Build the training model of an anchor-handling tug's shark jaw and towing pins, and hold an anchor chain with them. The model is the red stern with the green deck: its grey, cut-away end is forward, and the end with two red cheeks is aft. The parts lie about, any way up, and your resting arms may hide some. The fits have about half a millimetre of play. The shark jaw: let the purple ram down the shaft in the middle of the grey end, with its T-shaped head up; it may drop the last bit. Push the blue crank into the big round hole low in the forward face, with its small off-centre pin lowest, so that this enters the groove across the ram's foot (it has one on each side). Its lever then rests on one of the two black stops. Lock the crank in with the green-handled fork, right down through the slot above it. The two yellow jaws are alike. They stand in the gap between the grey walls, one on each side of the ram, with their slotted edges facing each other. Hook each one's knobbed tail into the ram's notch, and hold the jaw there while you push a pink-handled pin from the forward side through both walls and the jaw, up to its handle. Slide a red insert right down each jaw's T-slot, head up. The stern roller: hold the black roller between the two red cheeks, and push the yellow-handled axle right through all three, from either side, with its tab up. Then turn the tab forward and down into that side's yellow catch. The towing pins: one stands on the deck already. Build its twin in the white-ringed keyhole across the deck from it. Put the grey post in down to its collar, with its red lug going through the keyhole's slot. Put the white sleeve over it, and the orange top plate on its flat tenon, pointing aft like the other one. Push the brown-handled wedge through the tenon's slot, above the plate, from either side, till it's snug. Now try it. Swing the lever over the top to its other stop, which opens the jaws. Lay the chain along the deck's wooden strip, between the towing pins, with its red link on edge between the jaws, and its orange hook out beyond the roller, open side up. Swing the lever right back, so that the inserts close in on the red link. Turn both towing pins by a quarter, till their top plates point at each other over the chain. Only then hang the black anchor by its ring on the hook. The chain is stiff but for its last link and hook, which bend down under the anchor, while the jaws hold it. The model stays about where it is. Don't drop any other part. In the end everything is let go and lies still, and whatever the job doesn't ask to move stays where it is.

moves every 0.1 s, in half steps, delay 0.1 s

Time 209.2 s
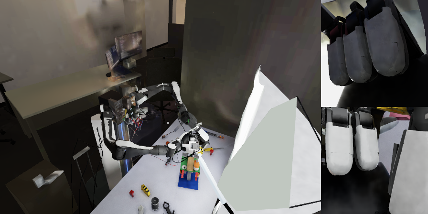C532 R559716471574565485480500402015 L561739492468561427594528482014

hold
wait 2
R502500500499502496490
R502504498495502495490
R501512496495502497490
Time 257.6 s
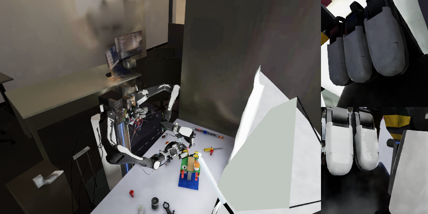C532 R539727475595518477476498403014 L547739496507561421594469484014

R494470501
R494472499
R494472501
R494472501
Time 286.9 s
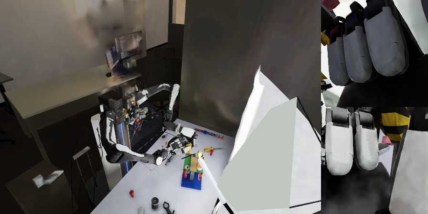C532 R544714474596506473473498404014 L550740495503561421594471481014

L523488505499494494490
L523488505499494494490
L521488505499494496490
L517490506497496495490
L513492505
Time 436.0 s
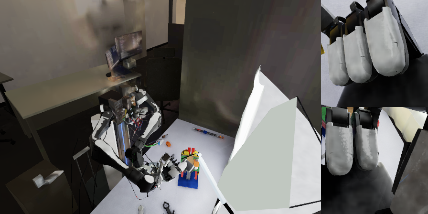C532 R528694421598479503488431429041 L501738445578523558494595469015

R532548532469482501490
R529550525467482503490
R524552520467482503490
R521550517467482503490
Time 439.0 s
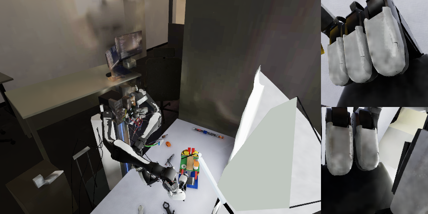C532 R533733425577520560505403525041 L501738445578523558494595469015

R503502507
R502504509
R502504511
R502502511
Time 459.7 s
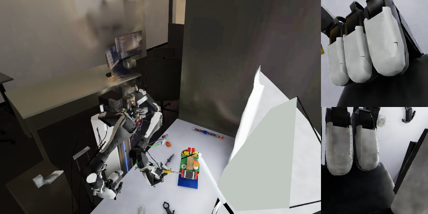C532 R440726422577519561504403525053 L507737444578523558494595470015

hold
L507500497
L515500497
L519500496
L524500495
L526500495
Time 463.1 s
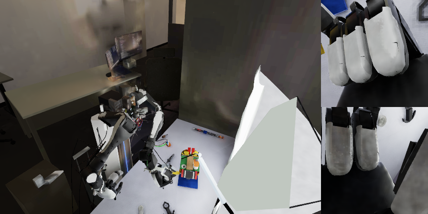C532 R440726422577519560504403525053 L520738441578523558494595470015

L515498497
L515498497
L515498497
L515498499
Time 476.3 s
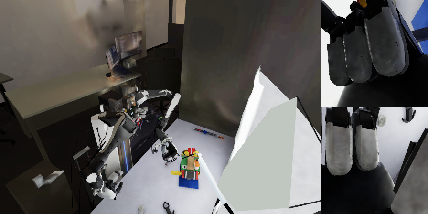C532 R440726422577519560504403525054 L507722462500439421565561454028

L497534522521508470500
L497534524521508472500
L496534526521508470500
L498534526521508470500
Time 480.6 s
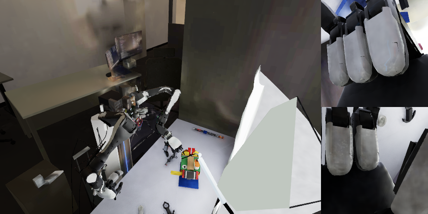C532 R440726422577519560504403525054 L517765500464572440585500448029

L498520500
L498520500
L500512500
L500512500
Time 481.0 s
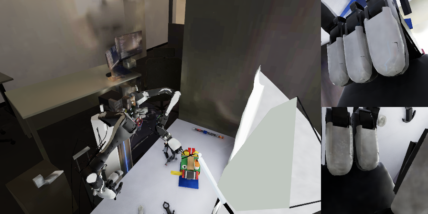C532 R440726422577519560504403525054 L516769500464572440585500448029

L500514500
L500514502
L500508502500500500470
L500504502500500500470
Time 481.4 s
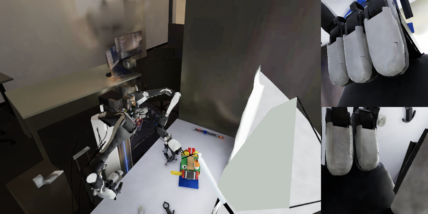C532 R440726422577519560504403525054 L516771500464571440585500448029

L500504502500500500482
L500504502500500500490
L502502502500500500490
L500502500500500500490
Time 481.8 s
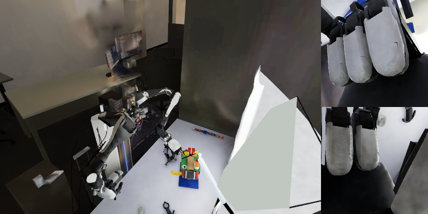C532 R440726422577519560504403525054 L516771500464571440585499448013

hold
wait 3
R507500497501504496538 L502488500500502498490
R515500495500508492538 L504474501501502496490
R531496488500512484529 L502470498501510488490
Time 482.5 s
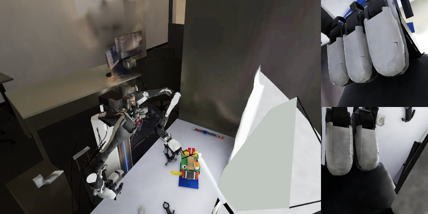C532 R441725421578518559503403525069 L516771500464572440585499448013

R542494487498516479517 L503466495498516479490
R553490483500522473511 L505458487498520473490
R559486482501524469507 L504452480499522469490
R558482480501524469505 L505448477497524469490
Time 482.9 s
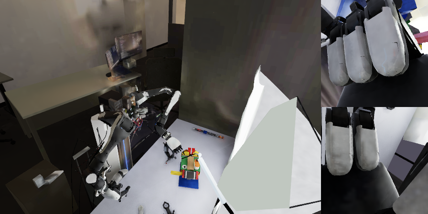C532 R450724418587506549491404527087 L517765500469578446578488438013

R556480479503526470505 L504444470496524471490
R552476477504526470505 L509442469498524471490
R550474476504526470500 L511438468496524471490
R546472475504526470500 L512436466497524469490
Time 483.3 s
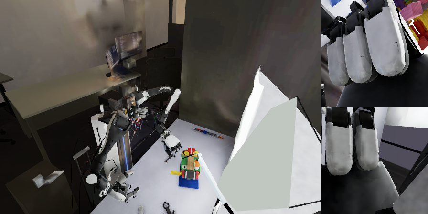C532 R461719413593486533476407529088 L519756495477584451562474426013

R544470475506526471500 L514436464497524469490
R539468474508526471500 L513434460496524471490
R537466473508526471500 L515432460499524469490
R533466472508524471500 L519432459499524469490
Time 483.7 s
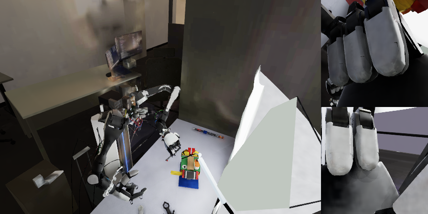C532 R470712408593466515463412531089 L521746488487588455542464417013

R529464472511524470500 L522434458497522469490
R525464471513526470500 L524434458497522467490
R521466470512526472500 L520436457499524469490
R517466471514524472500 L522436458499524469490
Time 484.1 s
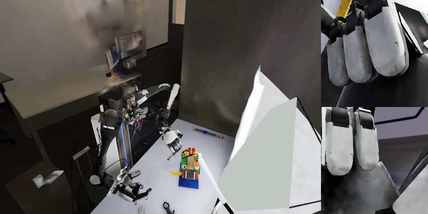C532 R476705401585448497452419533089 L524735480498590456519458412013

R515466470514524472500 L524436458499522467490
R511468470514524472500 L522440458499522467490
R507468469517524471500 L520442455499524469490
R504470470517522471500 L518446455499524469490
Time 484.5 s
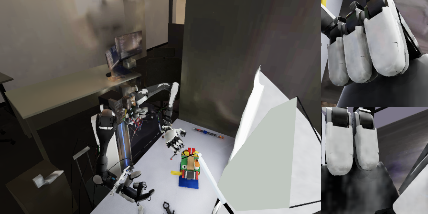C532 R478698395571434478442426535089 L527725472510590457495457410013

R503472470516522473500 L516448454497524467490
R498476471518522473500 L516450456497524467490
R496478471521522472500 L517452459499524465490
R494480472521520472500 L521456460499524465490
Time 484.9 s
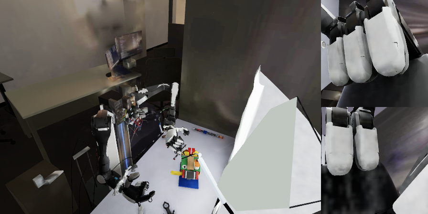C532 R478692389555426462435433537089 L530717465519587455475459412013

R492482472521520472500 L521458462498524463491
R490486473520520474500 L521460462496524460491
R489488475522520474500 L516462463496524462491
R489492477522518472500 L516466467496524460491
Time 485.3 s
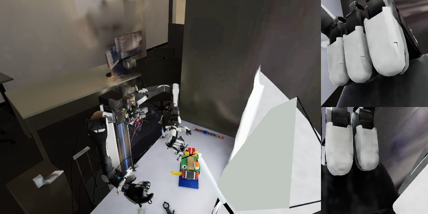C532 R476687382531424443428442538089 L533711458529582451451469419013

R486492479522518472500 L513472468496526460491
R486498479522518472500 L510478472496526462491
R486500481524516473500 L508484475498526465491
R485504482524516475500 L504496482499524467491
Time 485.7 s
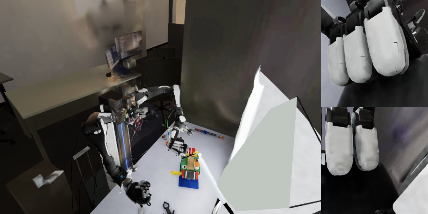C532 R473686377508430429423451540089 L536708452539575446433483428013

R487506485524516475500 L503504486499524467491
R487510485526514473500 L500508490500522473491
R488512487526514473500 L497508493501518478491
R488514489526514475500 L497508497499510487491
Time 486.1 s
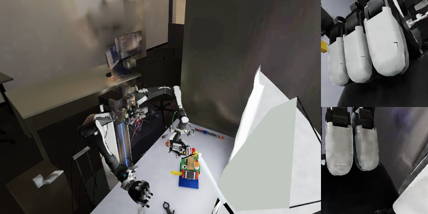C532 R470686373488443419419458541089 L537709450544567440421497439013

R490516492526512473500 L494508499499506496491
R491520494526512473500 L492510498
R493522496526512473500 L492508498
R496524499528512473500 L494504499
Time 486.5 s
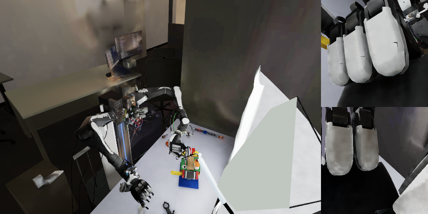C532 R467689371471462412416466543089 L536711450545565439419500441013

R498526502528510473500 L496500499
R501526506528510473500 L496496499
R502528509528510475500 L496496499
R506530510528508473500 L496496499
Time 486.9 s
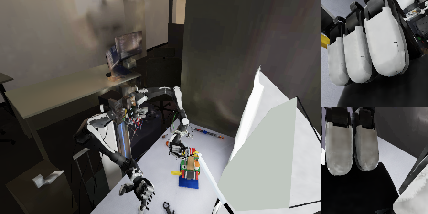C532 R465694371458485410414473544089 L536712450544565439419500441013

R508530512528508473500 L496496499
R511530515528506473500 L498496500
R513530517528506473500
R516528522530506476500
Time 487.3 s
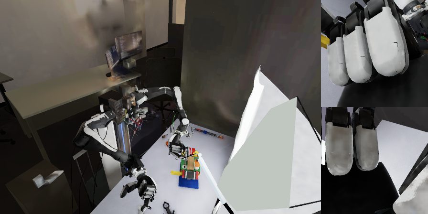C532 R466700372452511413413481545089 L536712450544565439419500442013

R517528524530506474500
R523528527530504474500
R525526528528504473500
R528526533530502474500
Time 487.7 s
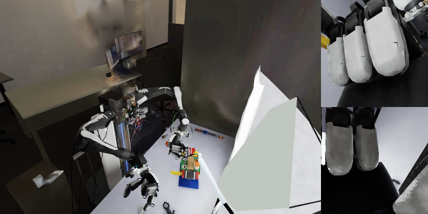C532 R468705377452536420412487546089 L536712450544565438419500442013

R529524535530502476500
R533520538530502474500
R534518540530502474500
R538516543530500474500
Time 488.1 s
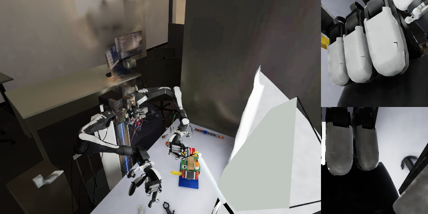C532 R473710383459560431412492547089 L536712450544565438419500442013

R539514545530500474500
R541508548530498474500
R542506550530498476500
R544502553530498476500
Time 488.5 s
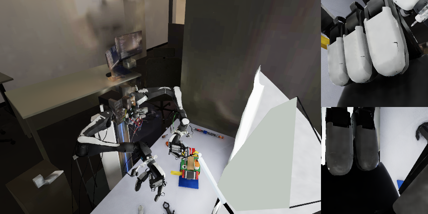C532 R480713391470579447411498546089 L536712450544565438419500442013

R545498555530496474500
R546492559530494474500
R544490559530496476500
R546484561530496476500
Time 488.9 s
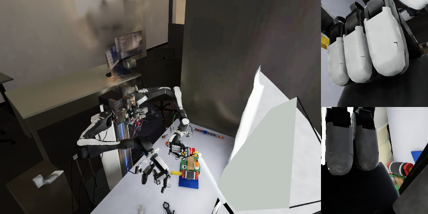C532 R488713402486593465411503546089 L536712450544565438419500442013

R545480563530494476500
R530484541518494483500
R523484534513494487500
R523486536517496487500
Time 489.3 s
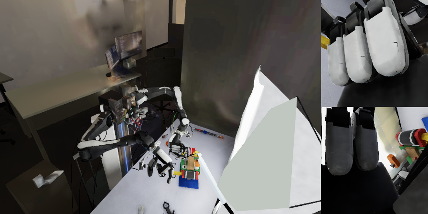C532 R495710412499598481410508544089 L536712450544565438419500442013

R525484536517496487500
R519486527512496490500
R515488524508496492500
R512490521508498492500
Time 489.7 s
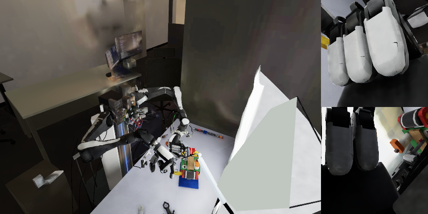C532 R498708417507599491410510543089 L536712450544565438419500442013

R510490519508498493500
R511492517505498495500
R509492514505498495500
R509492514505496495500
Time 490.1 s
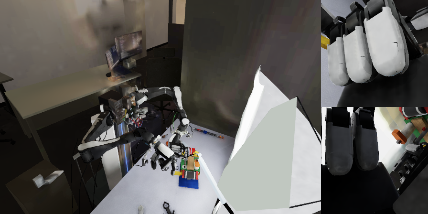C532 R500707420511599495411512543089 L536712450544565438419500442013

R509492514505498495500
R506494511
R503496507
R501498504
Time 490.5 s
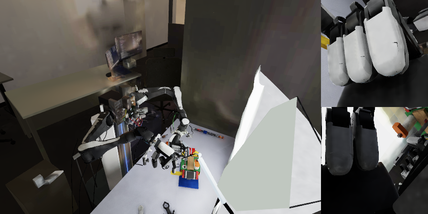C532 R501705422514599498410513543089 L536712450544565438419500442013

hold
hold
R505498507504498499500
R506494511505498497500
R508492512505498495500
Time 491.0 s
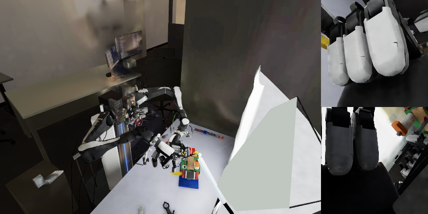C532 R501705423514599500410513542089 L536712450544565438419500442013

R506492510505498495500
R505496507
hold
hold
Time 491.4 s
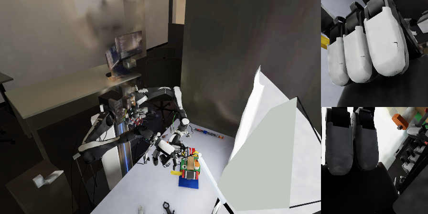C532 R502704425516599502410514542089 L536712450544565438419500442013

hold
L500506502498502502491
L502512502
L503516505
L503514503
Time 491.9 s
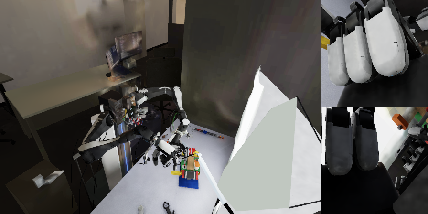C532 R503704425516599503410514542089 L536712450543564437418499443013

L500512500
L500512500
L500512502
L500512502
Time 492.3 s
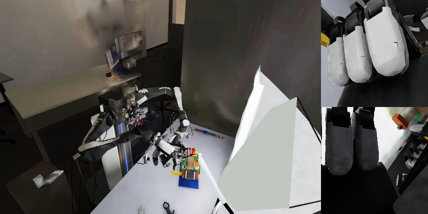C532 R503704425516599503410514542089 L536714450543564437418499443013

L500514500
L500510500
L500506500
hold
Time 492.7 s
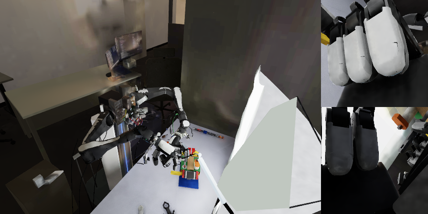C532 R503704425516599503410514542089 L536715450543564437418499443013

hold
hold
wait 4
L502504500498498500491
L502508500
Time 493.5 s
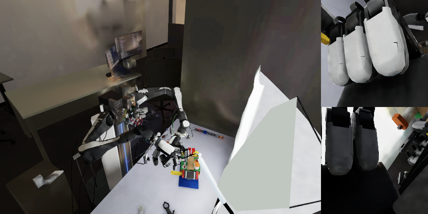C532 R503704425516599503410514542089 L536716450543564437418499443013

L500512502
L500510500
L500510500
L500510500
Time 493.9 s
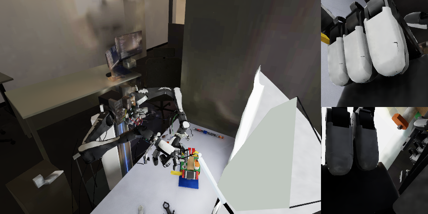C532 R503704425516599503410514542089 L536717450544564437418499442013

L500510500
L500508500
L500508500
L500510500
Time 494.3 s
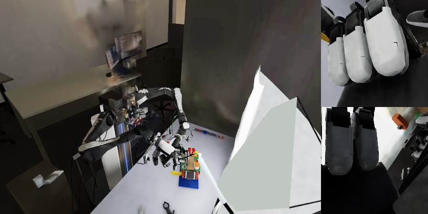C532 R503704425516599503410514542089 L536719450544564437419499442013

L500506500
hold
hold
hold
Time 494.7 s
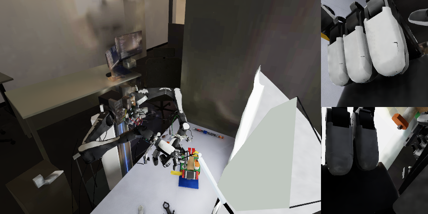C532 R503704425516599503410514542089 L536720450544564437419499442013

L500508500
L498516500
L498522500
L498522500
L500520500
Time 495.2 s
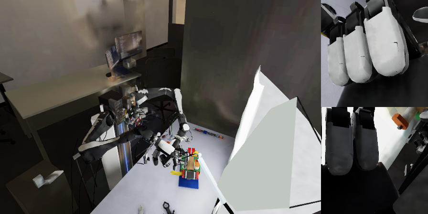C532 R503704425516599503410514542089 L536722450544564437419499442013

L500522500
L500520498
L498520500
L498514500
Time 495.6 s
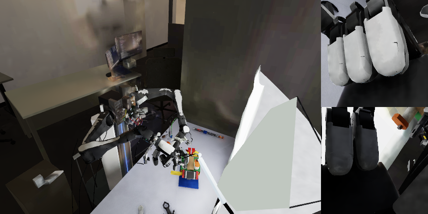C532 R503704425516599503410514542089 L536726450544564437418499442013

L500514500
L500514500
L500514500
L498512500
